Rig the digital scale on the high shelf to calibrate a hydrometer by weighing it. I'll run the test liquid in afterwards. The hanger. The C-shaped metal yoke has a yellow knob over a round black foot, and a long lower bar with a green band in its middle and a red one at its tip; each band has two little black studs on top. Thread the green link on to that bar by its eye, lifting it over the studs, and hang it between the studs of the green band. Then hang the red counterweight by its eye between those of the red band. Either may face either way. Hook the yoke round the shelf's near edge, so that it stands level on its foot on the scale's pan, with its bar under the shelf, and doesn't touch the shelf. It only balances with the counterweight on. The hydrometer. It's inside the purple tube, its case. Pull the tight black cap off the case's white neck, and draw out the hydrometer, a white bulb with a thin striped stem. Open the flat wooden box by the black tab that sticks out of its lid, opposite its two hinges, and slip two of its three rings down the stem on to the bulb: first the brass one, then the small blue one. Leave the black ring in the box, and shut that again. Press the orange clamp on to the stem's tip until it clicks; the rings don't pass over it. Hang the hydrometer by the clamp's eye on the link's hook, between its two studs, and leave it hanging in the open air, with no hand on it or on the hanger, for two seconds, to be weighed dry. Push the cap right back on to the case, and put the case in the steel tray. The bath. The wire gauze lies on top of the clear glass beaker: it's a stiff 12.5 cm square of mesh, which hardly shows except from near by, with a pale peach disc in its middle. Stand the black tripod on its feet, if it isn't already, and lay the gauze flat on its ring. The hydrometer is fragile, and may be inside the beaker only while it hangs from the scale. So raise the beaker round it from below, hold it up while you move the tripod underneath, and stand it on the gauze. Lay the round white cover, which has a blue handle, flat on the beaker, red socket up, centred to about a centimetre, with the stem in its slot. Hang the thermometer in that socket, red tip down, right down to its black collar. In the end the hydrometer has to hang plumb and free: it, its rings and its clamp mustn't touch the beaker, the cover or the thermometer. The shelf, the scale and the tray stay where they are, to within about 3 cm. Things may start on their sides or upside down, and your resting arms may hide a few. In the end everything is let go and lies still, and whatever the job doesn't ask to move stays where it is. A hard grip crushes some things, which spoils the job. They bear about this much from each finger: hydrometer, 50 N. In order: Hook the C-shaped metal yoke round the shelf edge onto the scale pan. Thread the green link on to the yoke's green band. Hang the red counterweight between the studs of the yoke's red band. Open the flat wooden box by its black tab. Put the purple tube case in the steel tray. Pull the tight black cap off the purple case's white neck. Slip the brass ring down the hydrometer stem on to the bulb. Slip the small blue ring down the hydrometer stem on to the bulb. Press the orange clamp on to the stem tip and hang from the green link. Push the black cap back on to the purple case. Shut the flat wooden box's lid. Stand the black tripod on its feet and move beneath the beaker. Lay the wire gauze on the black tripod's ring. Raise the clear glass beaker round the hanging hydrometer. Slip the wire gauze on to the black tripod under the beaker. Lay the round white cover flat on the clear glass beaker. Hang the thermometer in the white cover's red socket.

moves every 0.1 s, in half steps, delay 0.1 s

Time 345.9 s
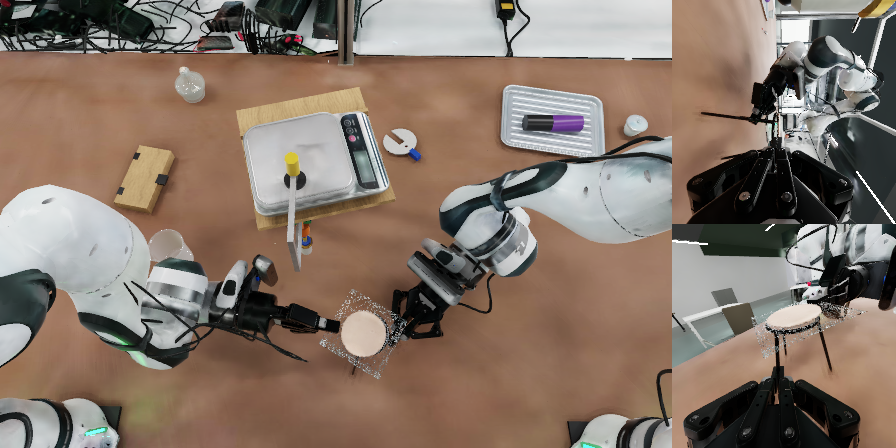C566 R529741292434537434436517575006e619610299 L505720297598503483503400501002e412603283

R498500504 L508506501
R498500504 L508506501
R498500504 L508504501
R498500504 L507504502
R498500504 L503502503
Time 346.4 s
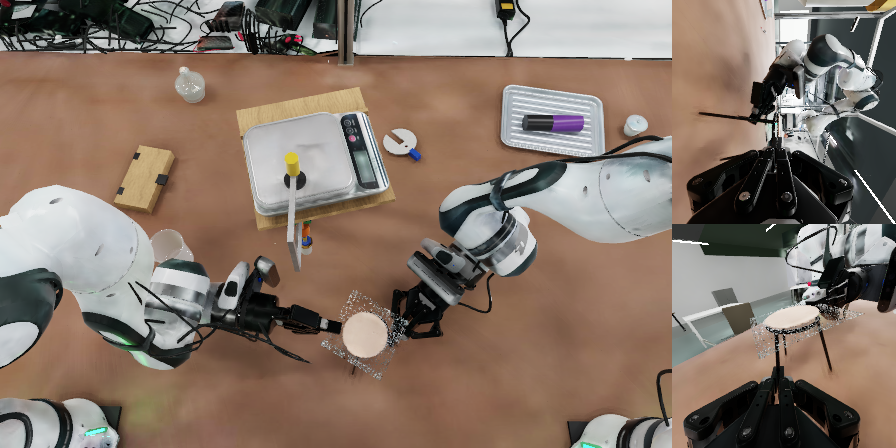C566 R529741292434537434435517574006e619611299 L506720296598501482501400500002e413604284

R498498504 L501500504
R498496504 L498498504
R498496501 L498496504
R500496500 L498496504
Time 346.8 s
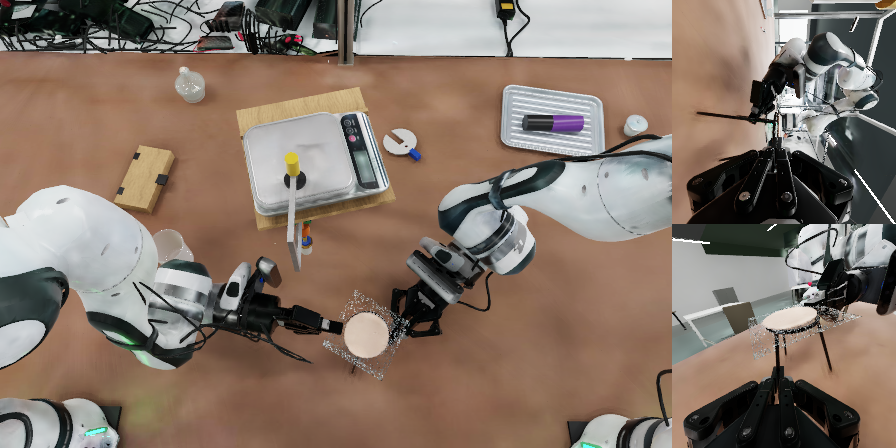C566 R529741293434537434435516574006e619611300 L506721296598501482501400501002e414605285

R500496497 L498496504
R502496496 L498496504
R502496496 L498496504
R503496497 L497496503
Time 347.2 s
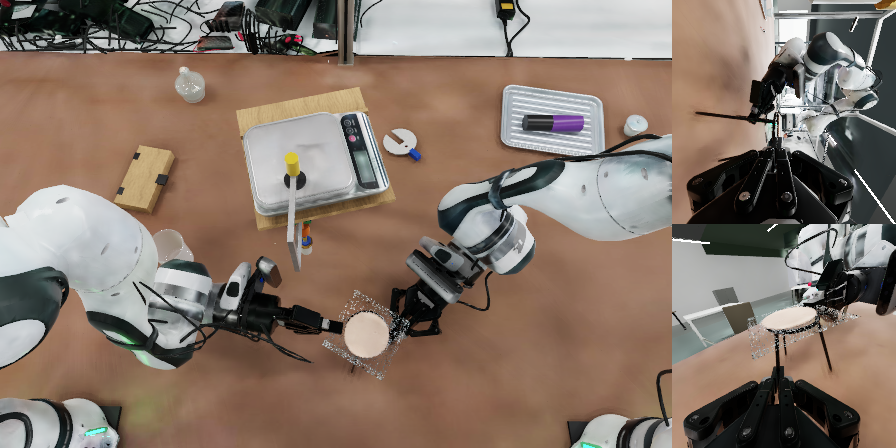C566 R529741293434537434435516574006e619611300 L506721296598501482501400500002e414605285

R503496497
R503496497
R503496497
R502496496
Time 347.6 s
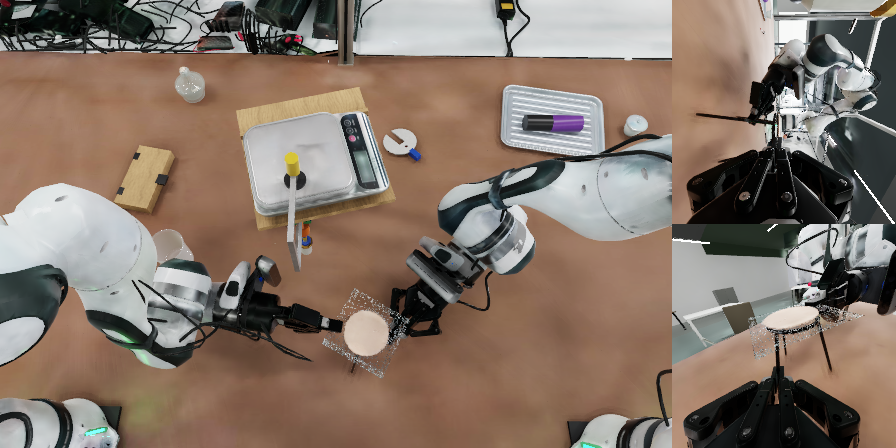C566 R529741293434536434435516574006e619611300 L506720297599500483500400500002e413605285

R502496499
hold
hold
hold
L499498498500500500530
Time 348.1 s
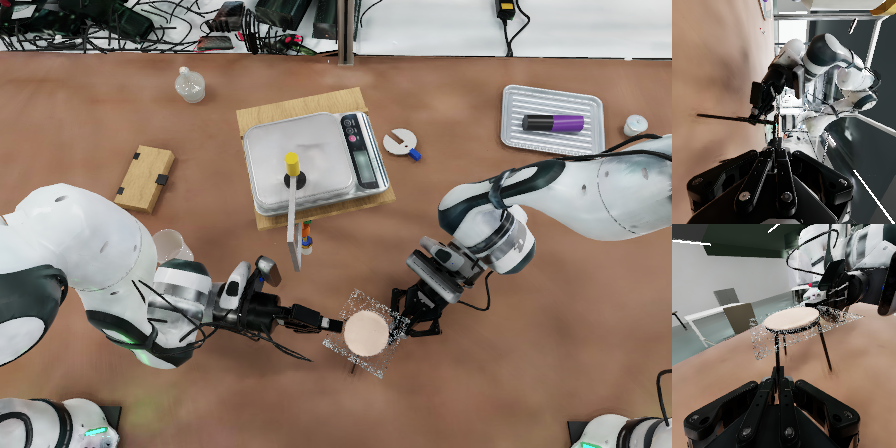C566 R529741293434536434434516574006e619611300 L506720297599500483500400500002e413605285

L499498498500500500530
L499500498500500500530
L499500498500500500516
hold
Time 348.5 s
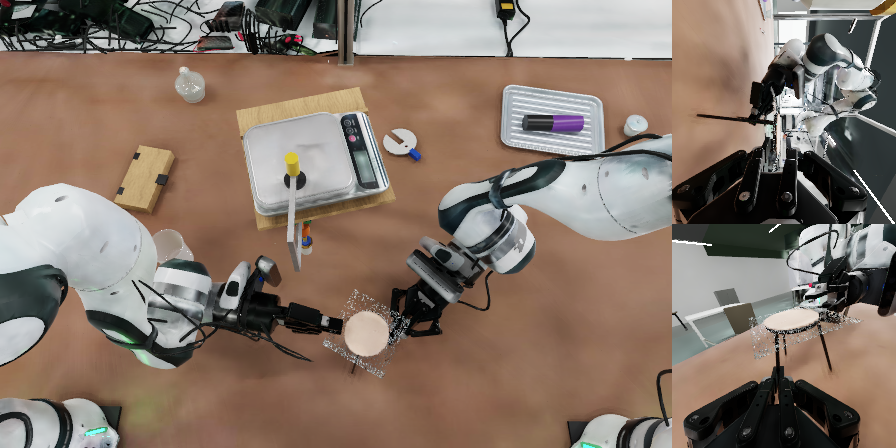C566 R529741293434536434434516574006e619611300 L506720297599500483500400500030e413605285

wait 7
L494500500
L490500501
L475500505
L462498508503500500500
L441490517511504501500
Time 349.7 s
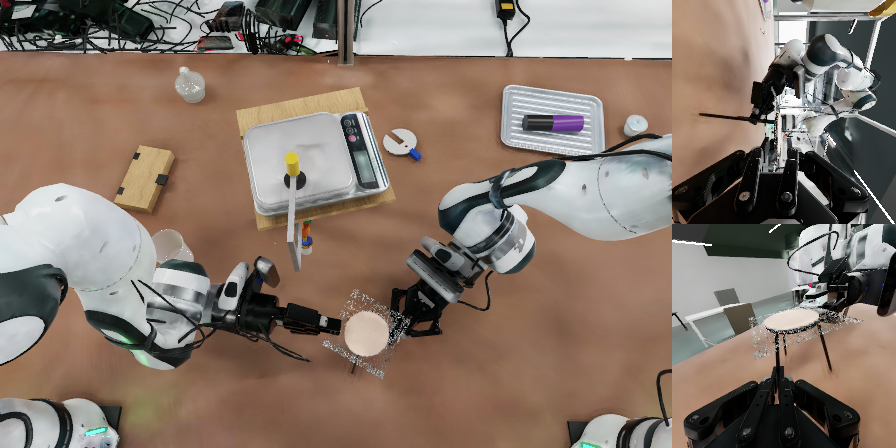C566 R529741293434536434434516574006e619611300 L505721297599500483500400500032e413605285

L424480522518508503500
L412466533524510503500
L408454537529512504500
L418452530528510502500
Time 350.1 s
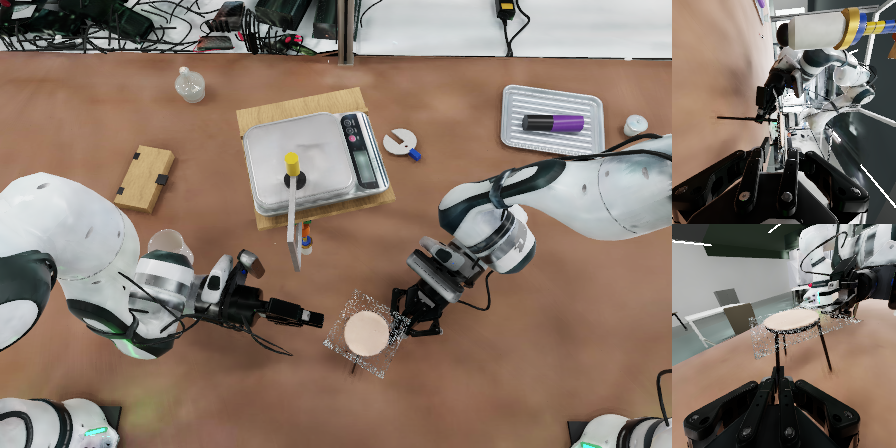C566 R529741293434536434434516574006e619611300 L496721301598503481501400492032e409604286

L417452529529512504500
L416458527531512502500
L420466526531512505500
L414470531532512504500
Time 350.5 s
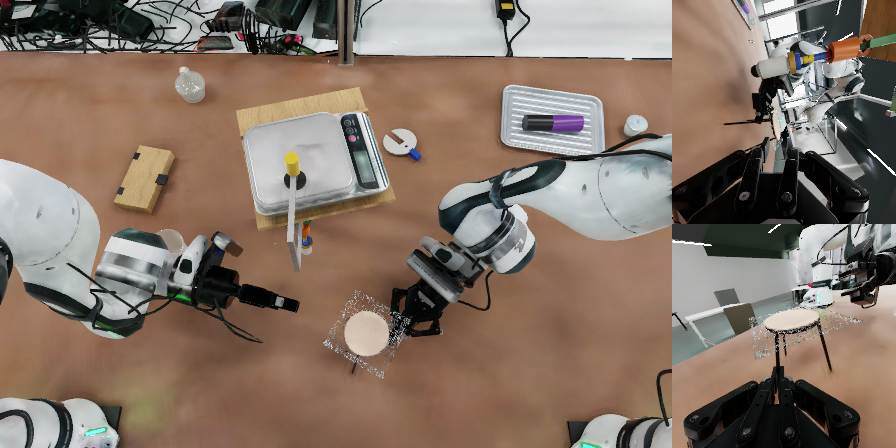C566 R529741293434536434434516574006e619611300 L484714306597505476499402478032e400599285

L412472533532512504500
L415474533532512504500
L414474534533512501510
L411474534534512500510
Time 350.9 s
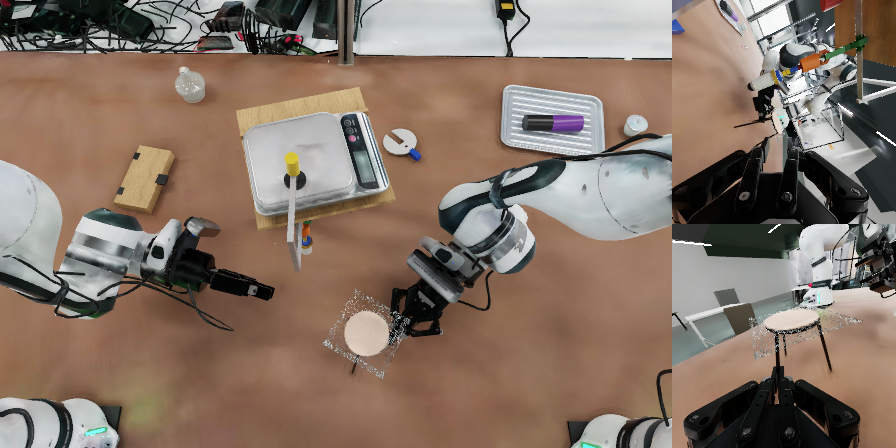C566 R529741293434536434434516574006e619611300 L474711310596508473498406465032e394596283

L416476534531512500510
L413476540533514498508
L412478541533516498506
L417480542531514497506
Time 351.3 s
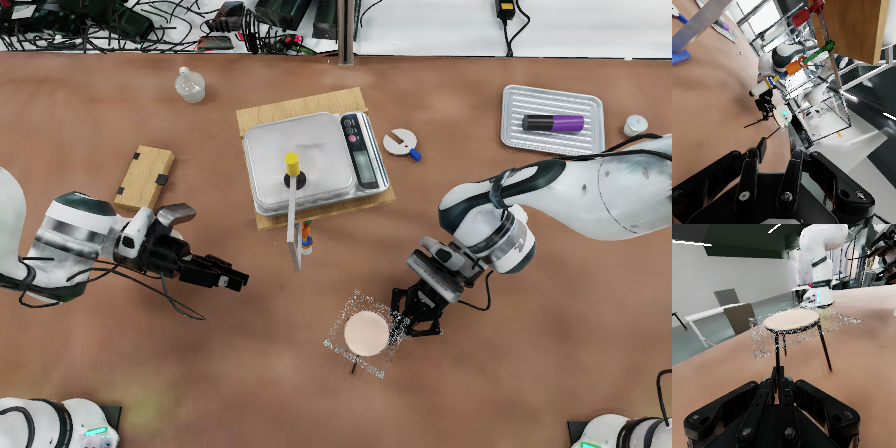C566 R529741293434536434434516574006e619611300 L460709315594512469494414449045e387594282

L414484544531514497507
L411488544533516496507
L416492540530516495507
L414500544531516497507
